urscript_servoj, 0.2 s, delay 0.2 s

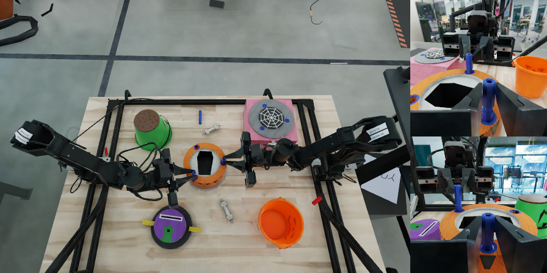R joints -1 89 21 67 -3 0, 4 -55 201, -2 100 0, 100 2 0, 13. L joints -19 80 30 42 -31 -5, -47 59 212, 20 -97 -14, -98 -20 0, 13. Camera -254 5 919, 44 1 -90, -1 -100 -2
servoj([-0.0221, 1.5507, 0.3712, 1.1756, -0.0570, 0.0047]) # right
rq_move(214) # right
servoj([-0.3304, 1.4035, 0.5182, 0.7336, -0.5421, -0.0852]) # left
rq_move(214) # left

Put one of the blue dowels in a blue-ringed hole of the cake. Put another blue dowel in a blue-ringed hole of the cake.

servoj([-0.0219, 1.5596, 0.3689, 1.1845, -0.0570, 0.0047]) # right
rq_move(255) # right
servoj([-0.3323, 1.4295, 0.5028, 0.7722, -0.5457, -0.0839]) # left
rq_move(255) # left
